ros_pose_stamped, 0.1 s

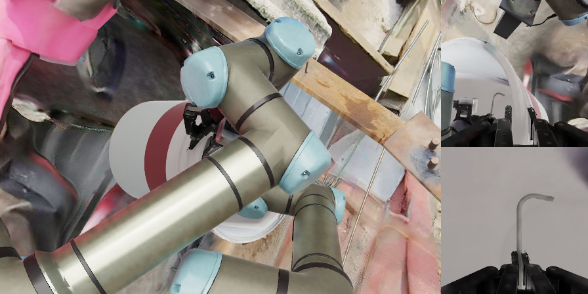R 500 247 56, -26 54 -80, -17 79 59, 6. L 466 193 380, -37 30 -88, -26 87 41, 21. Camera 189 -23 1242, 32 19 -93, 52 -85 0
right_pose: {position: {x: 0.4998, y: 0.2474, z: 0.0558}, orientation: {x: 0.124, y: -0.941, z: -0.298, w: 0.099}}
right_gripper: {position: 0.0063}
left_pose: {position: {x: 0.4663, y: 0.1927, z: 0.3802}, orientation: {x: 0.170, y: -0.955, z: -0.187, w: 0.158}}
left_gripper: {position: 0.0212}

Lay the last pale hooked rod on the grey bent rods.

right_pose: {position: {x: 0.4995, y: 0.2456, z: 0.0633}, orientation: {x: 0.114, y: -0.943, z: -0.299, w: 0.093}}
right_gripper: {position: 0.0000}
left_pose: {position: {x: 0.4663, y: 0.1927, z: 0.3802}, orientation: {x: 0.170, y: -0.954, z: -0.187, w: 0.159}}
left_gripper: {position: 0.0003}
